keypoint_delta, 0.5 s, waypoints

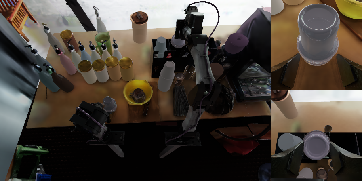R 259 634 724, -2 41 91, 100 0 2, 61. L -206 952 376, 47 26 85, 88 -1 -48, 87. Camera 986, -1 88 48, 100 2 0

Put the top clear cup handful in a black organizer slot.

R502527510507517491493517491 L500505498502502499494501502
